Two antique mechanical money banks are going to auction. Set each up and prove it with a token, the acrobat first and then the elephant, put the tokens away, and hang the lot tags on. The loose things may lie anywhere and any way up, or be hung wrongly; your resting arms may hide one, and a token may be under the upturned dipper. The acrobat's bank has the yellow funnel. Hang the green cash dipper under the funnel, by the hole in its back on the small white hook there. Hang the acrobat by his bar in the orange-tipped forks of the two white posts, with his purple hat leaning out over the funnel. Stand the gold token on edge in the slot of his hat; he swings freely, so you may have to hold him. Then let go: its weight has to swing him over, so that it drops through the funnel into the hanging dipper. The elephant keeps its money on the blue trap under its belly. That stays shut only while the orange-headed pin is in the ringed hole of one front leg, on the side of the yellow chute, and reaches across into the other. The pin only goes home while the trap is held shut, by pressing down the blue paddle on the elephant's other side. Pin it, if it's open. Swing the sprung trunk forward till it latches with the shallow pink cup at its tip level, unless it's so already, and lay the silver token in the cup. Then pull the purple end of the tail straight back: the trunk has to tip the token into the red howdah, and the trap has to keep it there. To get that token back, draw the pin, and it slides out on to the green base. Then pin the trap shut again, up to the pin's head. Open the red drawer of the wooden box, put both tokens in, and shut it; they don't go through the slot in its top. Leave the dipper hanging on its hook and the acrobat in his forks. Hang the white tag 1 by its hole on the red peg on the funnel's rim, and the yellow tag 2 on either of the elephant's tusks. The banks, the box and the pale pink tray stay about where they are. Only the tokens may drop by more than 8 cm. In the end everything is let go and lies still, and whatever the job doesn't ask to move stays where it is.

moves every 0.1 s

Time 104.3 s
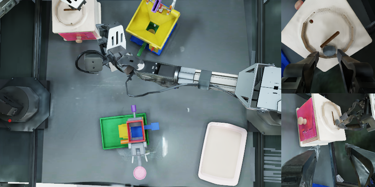C587 R460679309434546560510427567044 L439688339509599507424502565037

R492490489500497503500 L496496501
R492490489500497503500 L496497500
R493490489500498503500 L496496500
R493491490500498503500 L496496500
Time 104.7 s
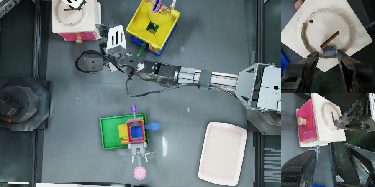C587 R460679309434545560510426567044 L439688339509599507424502565037

R493491489499498503500 L496496500
R493491489499497502500 L496496500
R493491489499497502500 L496496500
R493490490500498503500 L496496500
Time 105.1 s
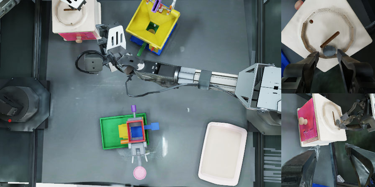C587 R460679308434546559509427568044 L438688339509599507424502565037

R493489490500498503500 L496496500
R493490490500498503500 L496496500
R493490490500498503500 L498495500
R493490490500498503500 L499495501
